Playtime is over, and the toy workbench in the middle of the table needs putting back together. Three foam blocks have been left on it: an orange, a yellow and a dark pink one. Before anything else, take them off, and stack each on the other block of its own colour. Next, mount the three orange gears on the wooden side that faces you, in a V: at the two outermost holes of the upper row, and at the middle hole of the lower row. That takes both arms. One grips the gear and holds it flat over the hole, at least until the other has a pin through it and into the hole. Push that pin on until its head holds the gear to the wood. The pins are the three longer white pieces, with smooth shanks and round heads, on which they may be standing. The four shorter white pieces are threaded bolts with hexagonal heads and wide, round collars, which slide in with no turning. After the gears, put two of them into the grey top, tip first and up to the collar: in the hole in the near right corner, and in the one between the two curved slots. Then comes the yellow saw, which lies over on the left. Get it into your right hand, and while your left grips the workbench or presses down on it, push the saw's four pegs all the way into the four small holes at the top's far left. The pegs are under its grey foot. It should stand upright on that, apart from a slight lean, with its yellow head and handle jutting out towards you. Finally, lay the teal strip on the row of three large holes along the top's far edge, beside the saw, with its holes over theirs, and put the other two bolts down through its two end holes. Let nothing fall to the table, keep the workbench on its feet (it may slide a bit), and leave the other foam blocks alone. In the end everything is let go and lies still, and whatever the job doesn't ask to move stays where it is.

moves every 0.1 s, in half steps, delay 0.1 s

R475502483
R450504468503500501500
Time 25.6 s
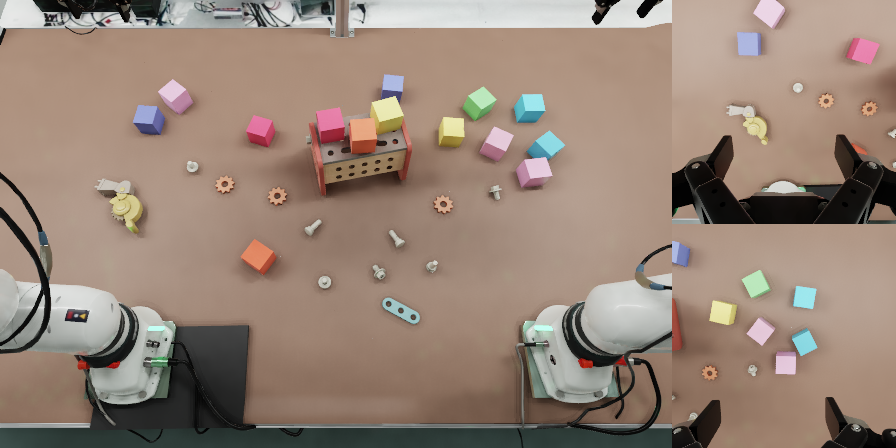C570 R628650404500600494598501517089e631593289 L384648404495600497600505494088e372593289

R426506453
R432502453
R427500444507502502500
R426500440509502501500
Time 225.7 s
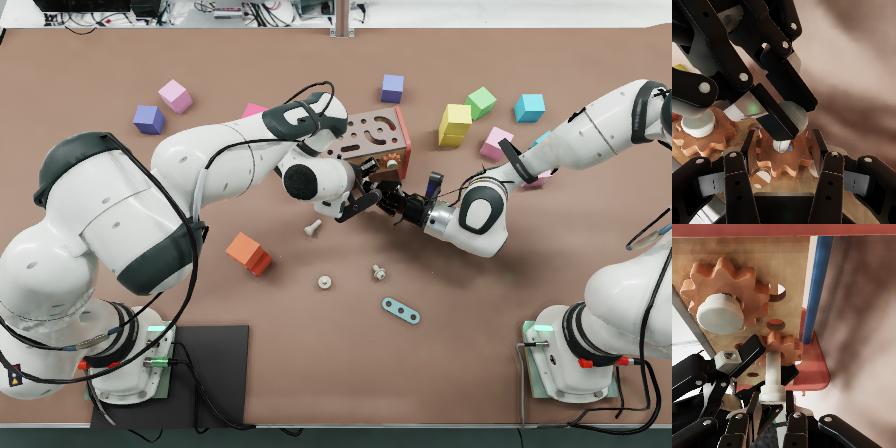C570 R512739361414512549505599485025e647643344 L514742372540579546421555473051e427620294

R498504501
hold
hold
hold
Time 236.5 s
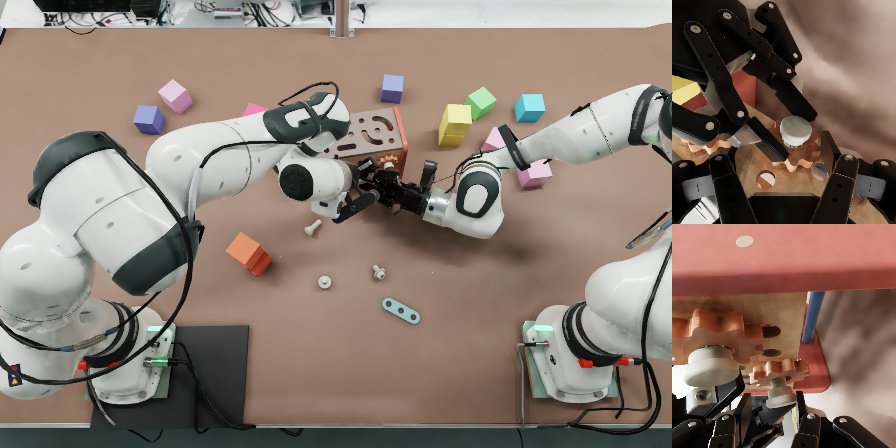C570 R510740367409510540503599484042e653651345 L512740371540579545422556472067e425618293

R505498484 L457430476
R504498480 L460440479
R507498475 L467460481
R508496474 L479478486
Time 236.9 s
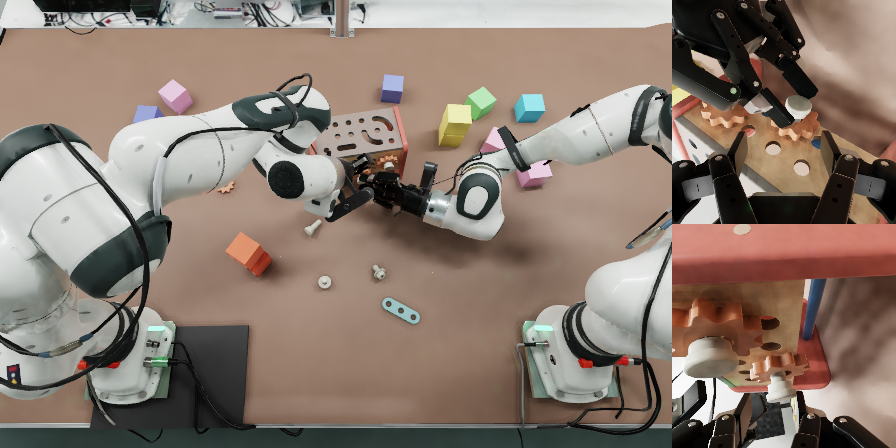C570 R509740365409509540503599484042e653651345 L508731368540579546422556473067e418611291

R510496472 L487490492
R512494473 L495496497
R512496479 L498496501
R515502487504502494500 L498494501
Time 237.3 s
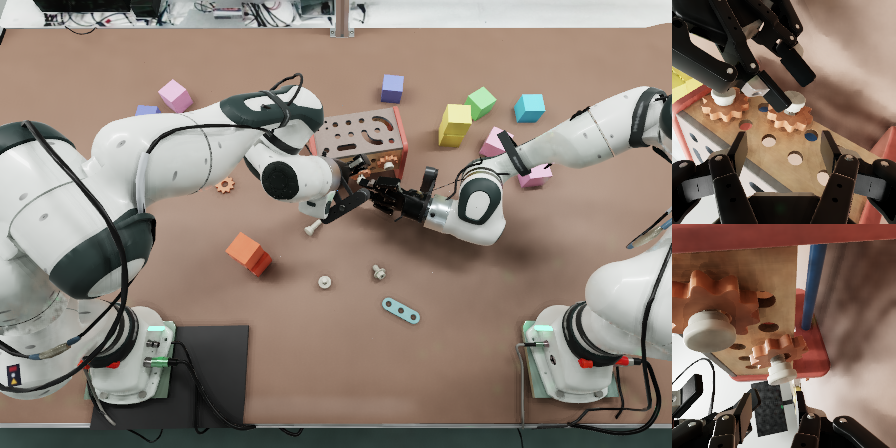C570 R510739361408508539502598482042e653651345 L506731367540579546422556472067e416608291

R515508495504502494500 L499494503
R517512501504502494500 L498494501
R515514501504502494500 L498494501
R513510500505502496500 L498494501
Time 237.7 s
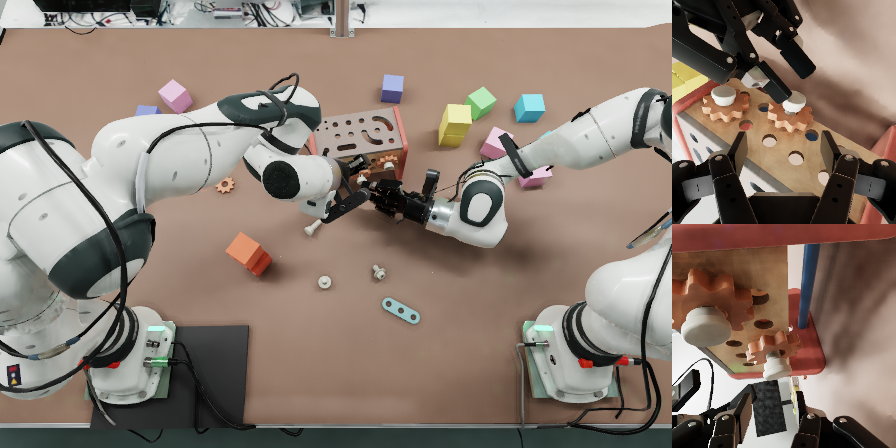C570 R511741361409510540502598482042e654651345 L506730367540579546421555473067e416608291

R508504499505502496500
R506500498505500496460
R503498497505500496460
R503498497505500496460
